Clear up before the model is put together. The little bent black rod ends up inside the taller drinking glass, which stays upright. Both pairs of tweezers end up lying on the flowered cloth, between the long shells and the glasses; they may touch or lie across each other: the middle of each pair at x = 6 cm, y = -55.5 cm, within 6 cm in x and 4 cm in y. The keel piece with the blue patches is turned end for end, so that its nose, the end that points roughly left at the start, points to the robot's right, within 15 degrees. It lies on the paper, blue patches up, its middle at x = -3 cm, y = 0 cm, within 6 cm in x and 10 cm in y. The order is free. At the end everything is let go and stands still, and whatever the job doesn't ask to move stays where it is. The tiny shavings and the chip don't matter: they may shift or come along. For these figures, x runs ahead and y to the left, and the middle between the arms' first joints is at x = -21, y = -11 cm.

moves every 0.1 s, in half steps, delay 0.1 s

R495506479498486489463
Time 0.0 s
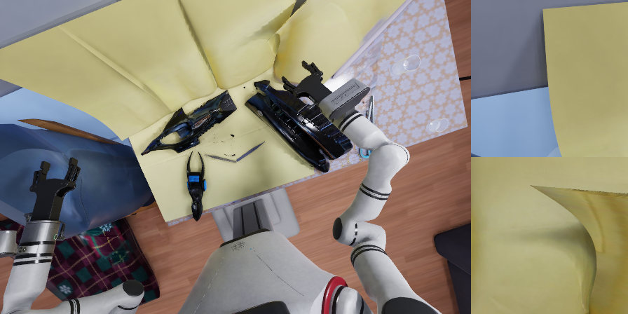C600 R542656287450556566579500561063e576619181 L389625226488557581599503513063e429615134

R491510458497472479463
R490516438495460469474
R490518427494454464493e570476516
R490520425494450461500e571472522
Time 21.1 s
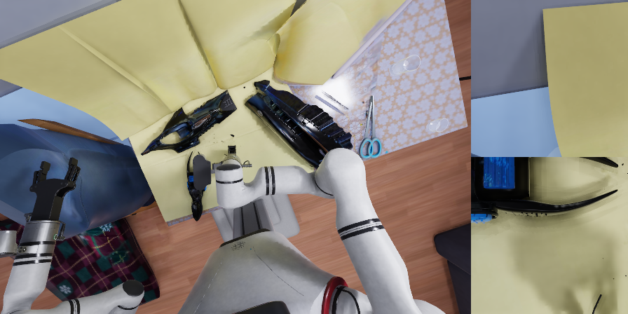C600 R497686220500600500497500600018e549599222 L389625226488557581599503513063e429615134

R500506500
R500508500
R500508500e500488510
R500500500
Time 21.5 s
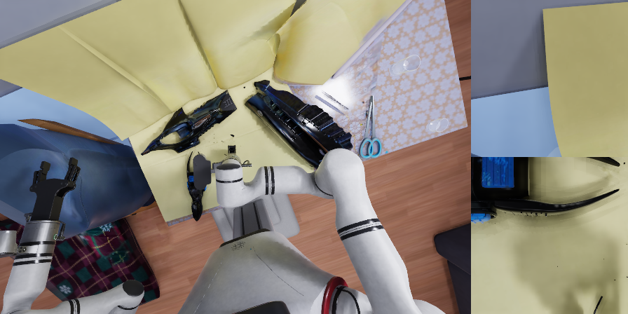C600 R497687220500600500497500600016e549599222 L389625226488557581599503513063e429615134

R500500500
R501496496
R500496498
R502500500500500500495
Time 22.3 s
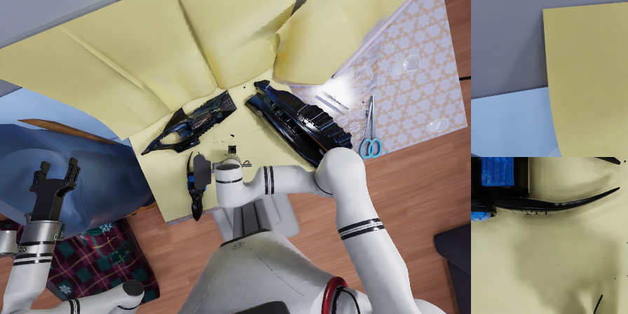C600 R498687220501600500497500600012e549598223 L389625226488557581599503513063e429615134

R498504500500500502495
Re501490508
Re500488510
hold
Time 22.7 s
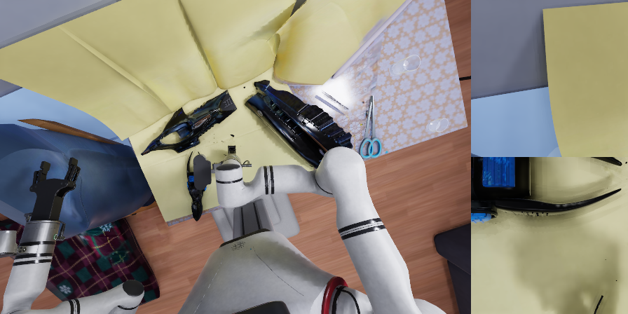C600 R497687220500600500497500600007e549597224 L389625226488557581599503513063e429615134

hold
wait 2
R502472500
R504444501
R533416524503492494500
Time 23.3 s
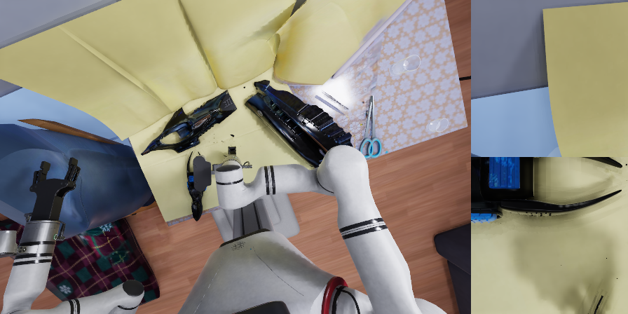C600 R497684219500600499497501600007e550595225 L389625226488557581599503513063e429615134

R566404541506486489500
R596422558508484487500
R609444565506484487500
R622468571507486485500
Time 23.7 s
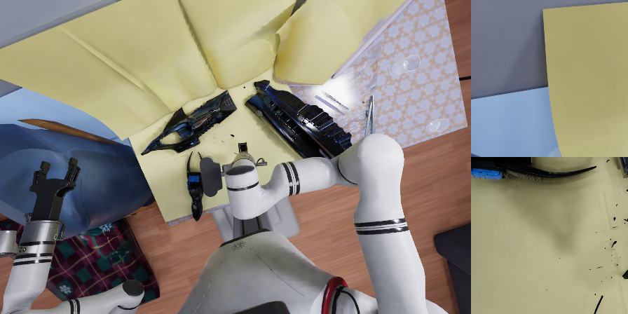C600 R513667228507600503484498599007e559586232 L389625226488557581599503513063e429615134

R624482571506486487500
R628490570506486487500e596480498
R626490570506488487500e595478489
R627490568508488487500
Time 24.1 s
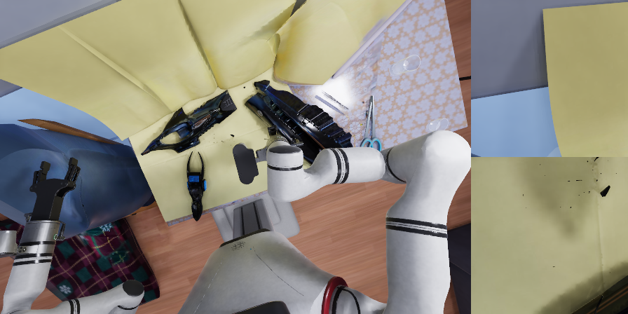C600 R537664241515599508471496596007e577580233 L389625226488557581599503513063e429615134

R627490568508488487500
R626490570506488487500
R626490570506486487500
R627488568508486487500
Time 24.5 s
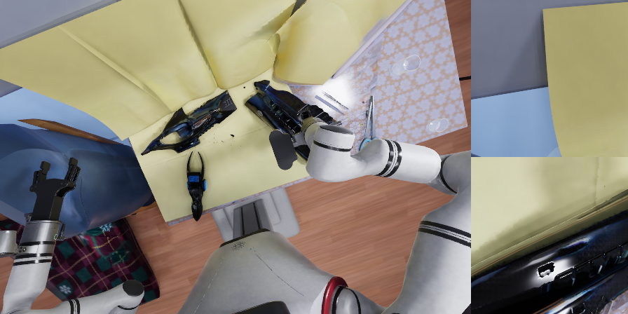C600 R561662255522597515459495591007e593573229 L389625226488557581599503513063e429615134

R629488566508488487500
R629488566506488487500e559474461
R627488568506488489500e551478460
R625488565506488489500
